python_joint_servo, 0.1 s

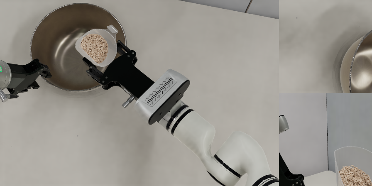R joints 52 117 33 41 -145 -28 21, 463 149 194, 51 84 -16, 86 -52 0, 51. L joints -24 -102 76 84 138 88 -232, 410 277 122, 34 -23 -91, 66 -63 41, 32. Camera 167 6 921, 31 7 -95, 21 -98 0
right.servo_j([0.913, 2.038, 0.570, 0.708, -2.529, -0.483, 0.363])
right.gripper.move(0.051)
left.servo_j([-0.418, -1.773, 1.335, 1.459, 2.405, 1.543, -4.057])
left.gripper.move(0.032)

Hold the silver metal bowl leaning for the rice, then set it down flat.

right.servo_j([0.890, 2.063, 0.596, 0.756, -2.526, -0.448, 0.308])
right.gripper.move(0.036)
left.servo_j([-0.482, -1.746, 1.321, 1.375, 2.404, 1.569, -4.085])
left.gripper.move(0.030)
